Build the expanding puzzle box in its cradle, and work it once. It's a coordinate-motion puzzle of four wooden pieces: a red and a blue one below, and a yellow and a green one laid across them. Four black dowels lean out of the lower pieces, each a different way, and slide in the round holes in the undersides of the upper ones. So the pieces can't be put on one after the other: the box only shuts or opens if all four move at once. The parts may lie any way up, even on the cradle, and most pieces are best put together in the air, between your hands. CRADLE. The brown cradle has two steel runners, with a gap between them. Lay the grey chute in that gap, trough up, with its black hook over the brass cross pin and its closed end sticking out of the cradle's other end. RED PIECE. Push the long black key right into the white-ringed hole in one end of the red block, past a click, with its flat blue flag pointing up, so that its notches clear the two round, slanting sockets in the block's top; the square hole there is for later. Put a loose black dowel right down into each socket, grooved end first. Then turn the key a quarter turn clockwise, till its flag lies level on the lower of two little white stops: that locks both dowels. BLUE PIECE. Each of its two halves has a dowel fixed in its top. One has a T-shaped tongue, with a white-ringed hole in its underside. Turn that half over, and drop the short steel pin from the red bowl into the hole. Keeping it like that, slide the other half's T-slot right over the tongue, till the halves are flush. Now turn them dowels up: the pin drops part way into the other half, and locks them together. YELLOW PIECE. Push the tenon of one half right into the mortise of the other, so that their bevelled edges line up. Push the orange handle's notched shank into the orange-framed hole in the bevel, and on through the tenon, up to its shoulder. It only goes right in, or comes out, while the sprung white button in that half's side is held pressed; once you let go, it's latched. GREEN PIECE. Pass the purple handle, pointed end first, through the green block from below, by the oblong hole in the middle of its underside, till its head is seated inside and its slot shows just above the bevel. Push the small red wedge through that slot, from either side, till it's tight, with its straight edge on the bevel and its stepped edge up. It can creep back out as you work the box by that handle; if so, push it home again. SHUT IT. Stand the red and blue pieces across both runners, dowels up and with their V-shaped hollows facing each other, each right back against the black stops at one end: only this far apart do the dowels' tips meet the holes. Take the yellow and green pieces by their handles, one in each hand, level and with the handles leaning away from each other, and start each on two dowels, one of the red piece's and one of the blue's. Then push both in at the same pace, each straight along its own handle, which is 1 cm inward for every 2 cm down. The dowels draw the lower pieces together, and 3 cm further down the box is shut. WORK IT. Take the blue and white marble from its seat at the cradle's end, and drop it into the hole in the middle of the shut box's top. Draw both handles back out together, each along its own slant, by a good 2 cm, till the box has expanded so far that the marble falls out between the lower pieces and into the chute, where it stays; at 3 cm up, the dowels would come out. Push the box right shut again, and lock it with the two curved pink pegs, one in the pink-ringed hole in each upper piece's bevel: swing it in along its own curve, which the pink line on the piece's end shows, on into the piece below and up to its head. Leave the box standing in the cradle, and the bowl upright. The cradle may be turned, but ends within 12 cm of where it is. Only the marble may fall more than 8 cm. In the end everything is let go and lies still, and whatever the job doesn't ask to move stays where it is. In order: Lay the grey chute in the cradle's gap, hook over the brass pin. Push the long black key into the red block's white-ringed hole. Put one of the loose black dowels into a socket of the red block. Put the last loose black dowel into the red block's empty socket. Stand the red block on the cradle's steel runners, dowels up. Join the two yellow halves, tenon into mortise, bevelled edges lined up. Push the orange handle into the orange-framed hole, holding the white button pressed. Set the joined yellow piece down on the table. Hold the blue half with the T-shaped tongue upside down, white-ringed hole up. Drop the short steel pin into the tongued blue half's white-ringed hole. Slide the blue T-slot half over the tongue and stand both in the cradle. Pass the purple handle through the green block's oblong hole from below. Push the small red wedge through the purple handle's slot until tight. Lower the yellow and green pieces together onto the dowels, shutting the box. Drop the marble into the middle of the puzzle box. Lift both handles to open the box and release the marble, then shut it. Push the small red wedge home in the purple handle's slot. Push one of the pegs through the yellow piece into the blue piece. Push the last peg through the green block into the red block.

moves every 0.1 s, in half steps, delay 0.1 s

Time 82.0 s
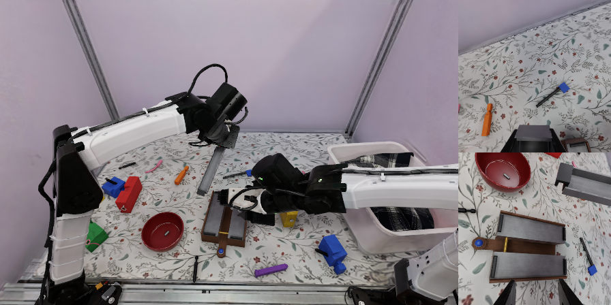C540 R505625338442573537502456590042 L495605387516571569594509469029

R496492505538486490500 L518598474462482501490
R494490506540486489500 L517602472463484503490
R496490505540486489500 L513606470461484504490
R495490503540486489500 L512598473465486503490
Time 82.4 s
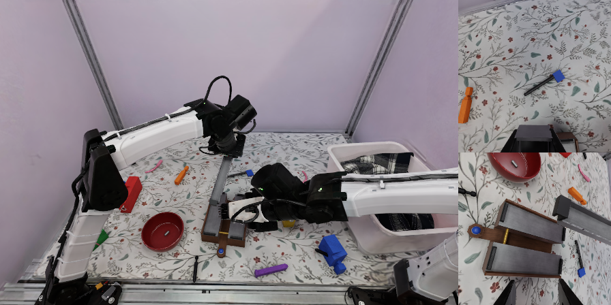C540 R506628336445572541489445582042 L499617386513581557597502476029

R497492502541484486500 L510604474465488503490
R497490504541484486500 L506602474466488505490
R497488504537486488500 L504588475472492507490
R497488504537488488500 L500578479476494506490
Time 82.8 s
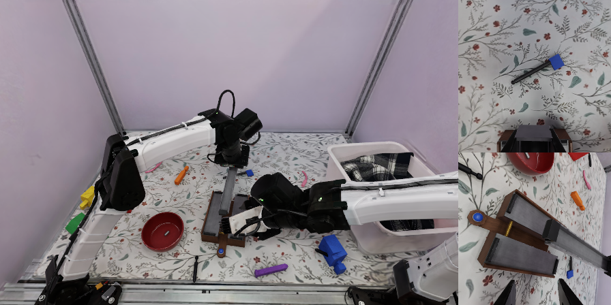C540 R507631334447572545475436572042 L503630384511588546598497482029

R498486505535488489500 L494570481480496509490
R498486505535490492500 L490560483482498508490
R497486506529494495500 L488554486484498509490
R495484507526494497500 L485550490487500510490
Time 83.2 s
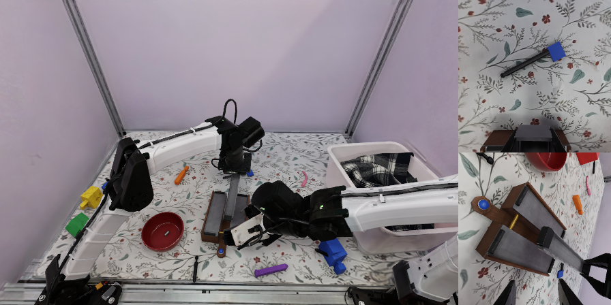C540 R508633333449571549463431562042 L504638383511591539599495485029

R492482507524496498500 L485544490487500510490
R494484506524496498500 L485542490487500510490
R496484505521498497500 L485544490487500510490
R496484505520498498500 L485542490490500510490
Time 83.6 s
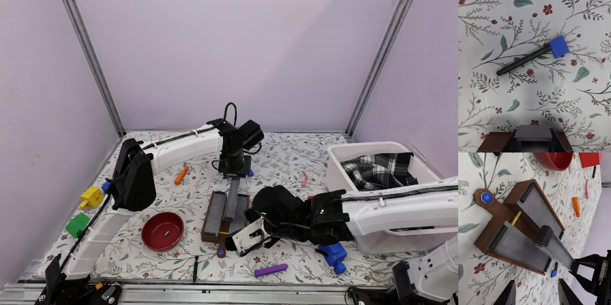C540 R509634333449570551457428555042 L504642383510593536599495485029

R494482506519500501500 L485540490490500510490
R494482506517500502500 L485532490491502509490
R494482506514502504500 L485532490491500509490
R492478507512504505500 L485528490493500508490
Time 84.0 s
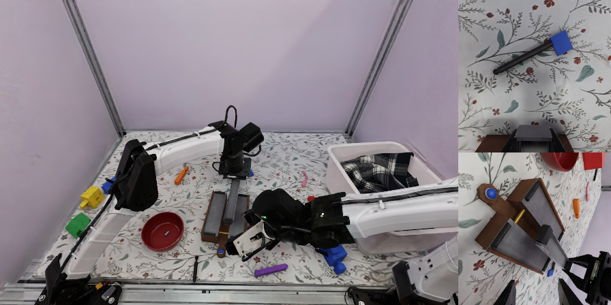C540 R509635332450569552453428551042 L504644382510594534599495485029

R493478508511504508500 L486526492494500510490
R493478508511506508500 L486526492494502510490
R492480507511506508500 L485526490494502510490
R492480507508506507500 L485524490494502510490
